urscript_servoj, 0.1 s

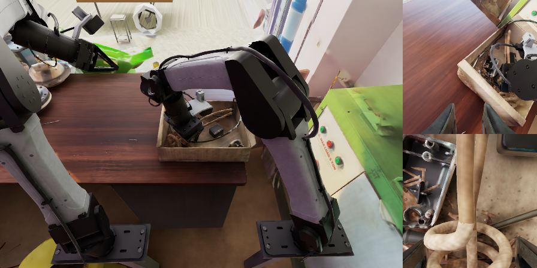R joints 47 128 99 -63 13 98, 313 44 41, 15 -17 -97, -77 -63 -1, 69. L joints 20 109 104 -81 50 58, 390 243 239, 30 -71 -64, -71 -61 34, 24. Camera -96 12 550, 62 -2 -78, -2 -100 1
servoj([0.8275, 2.2274, 1.7341, -1.0976, 0.2235, 1.7155]) # right
rq_move(75) # right
servoj([0.3471, 1.9063, 1.8198, -1.4173, 0.8762, 1.0196]) # left
rq_move(192) # left

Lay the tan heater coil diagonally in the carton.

servoj([0.8277, 2.2158, 1.7246, -1.0872, 0.2220, 1.7158]) # right
rq_move(76) # right
